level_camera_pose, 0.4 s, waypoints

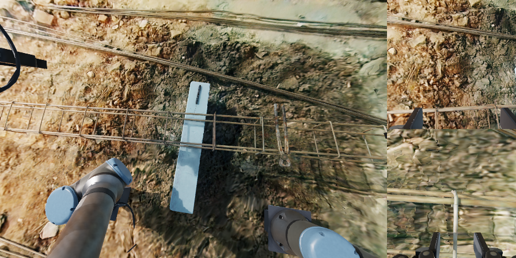R 674 583 150, 0 100 -1, 100 0 -3, 42. L -462 316 299, 8 87 48, 99 0 -15, 87. Camera 689, -7 95 31, 100 7 0
R669646288500600499600500497042 L385579325508587548599500485087

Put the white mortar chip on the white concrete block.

R634639298501600499593499537042
